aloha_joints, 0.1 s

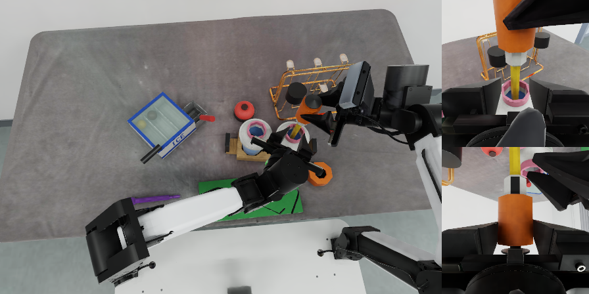R joints -1 73 70 -49 -49 -43, 307 -180 267, 42 76 -50, -87 50 2, 42. L joints -70 107 74 10 -35 166, 277 -164 189, 78 -51 -35, -54 -84 1, 36. Camera 35 33 796, 35 -2 -94, -8 -100 -1
[-1.225, 1.865, 1.294, 0.170, -0.612, 2.899, 0.41, -0.022, 1.274, 1.230, -0.853, -0.862, -0.752, 0.48]

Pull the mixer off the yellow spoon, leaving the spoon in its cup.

[-1.224, 1.869, 1.298, 0.173, -0.611, 2.899, 0.41, -0.021, 1.274, 1.230, -0.853, -0.862, -0.752, 0.31]
